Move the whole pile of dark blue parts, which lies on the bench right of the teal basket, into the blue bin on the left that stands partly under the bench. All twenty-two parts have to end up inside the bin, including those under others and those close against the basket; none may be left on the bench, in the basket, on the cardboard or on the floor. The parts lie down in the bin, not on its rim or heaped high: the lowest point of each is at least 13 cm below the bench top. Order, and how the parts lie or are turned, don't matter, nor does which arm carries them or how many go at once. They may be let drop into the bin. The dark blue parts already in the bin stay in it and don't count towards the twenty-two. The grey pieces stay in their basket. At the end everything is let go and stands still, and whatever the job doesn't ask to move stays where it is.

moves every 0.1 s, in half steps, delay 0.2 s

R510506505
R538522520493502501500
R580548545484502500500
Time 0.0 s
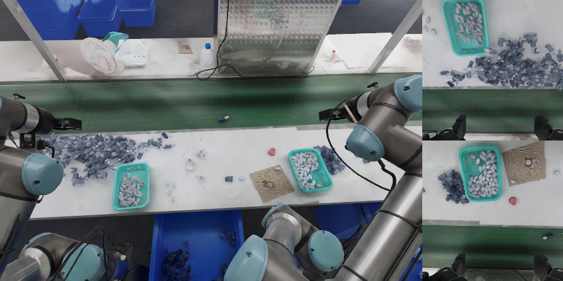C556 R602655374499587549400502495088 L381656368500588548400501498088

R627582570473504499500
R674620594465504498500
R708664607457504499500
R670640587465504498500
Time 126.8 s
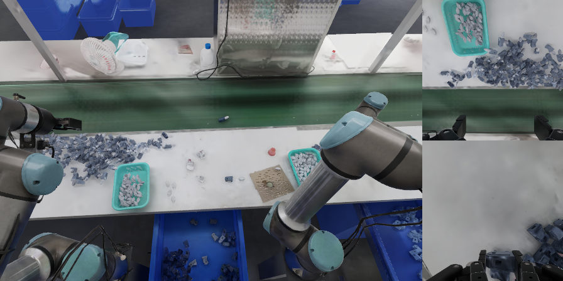C556 R657740402499600500452499412037 L381656368500588548400501498088

R467442517
R481466511
R490480506
R495488504
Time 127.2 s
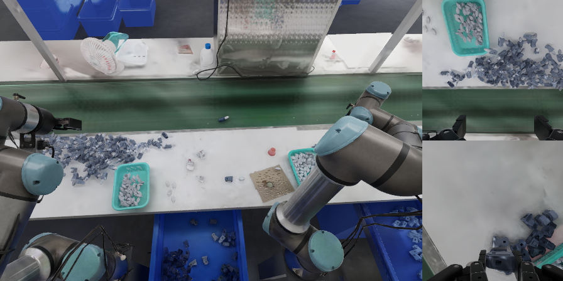C556 R653731404499600500452499412037 L381656368500588548400501498088

R498492501
R501494502
hold
hold
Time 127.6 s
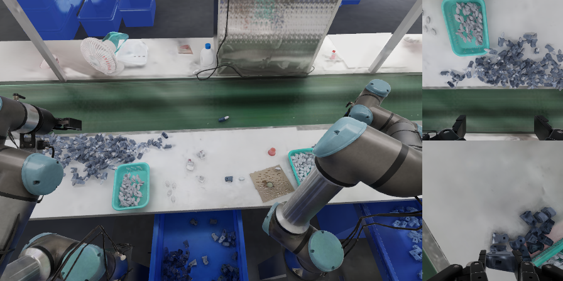C556 R652730404499600500452500412037 L381656368500588548400501498088

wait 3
R491504502500498500490
R465506508500492500490
R423510518500484500490
R369514524500472500490
R315518528500460500490
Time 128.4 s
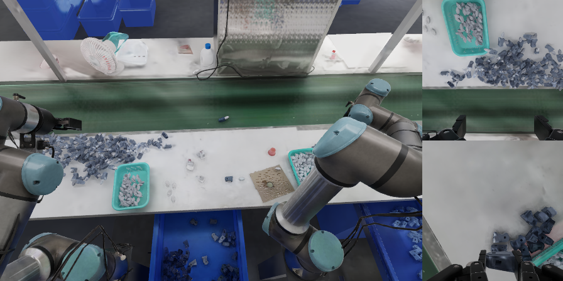C556 R650730405500600500454500411037 L381656368500588548400501498088

R261524524500448500490
R300520517500458500490
R265524504500450500490
R233528484500442500490
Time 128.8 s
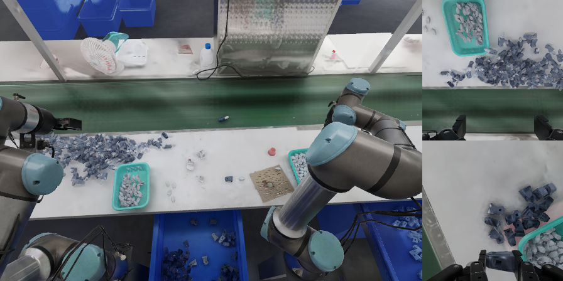C556 R628732409500600500469500405037 L381656368500588548400501498088

R281522483500452500490
R244528460500442500490
R214532430500434500490
R266526436500446500490
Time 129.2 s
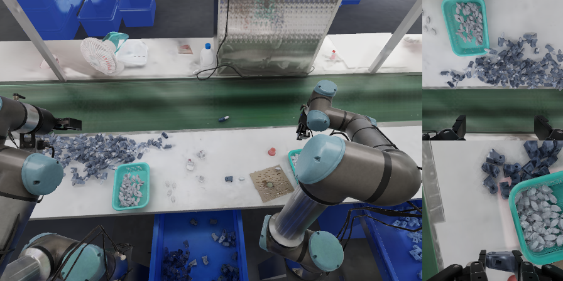C556 R600734408500600500490500401037 L381656368500588548400501498088

R236530404500436500490
R308522421499454498490
R277528384499442498490
R255534346499432498490
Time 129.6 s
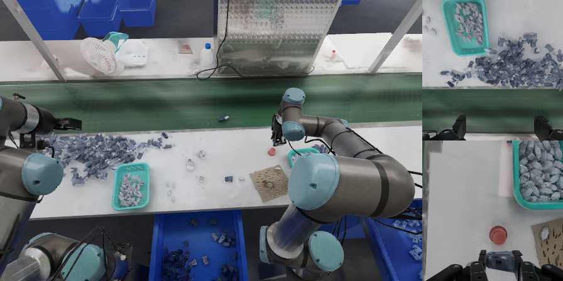C556 R569738399500600500515500401037 L381656368500588548400501498088

R301528367500444500490
R288532329500434500490
R349524368500452500490
R337530331500442500490
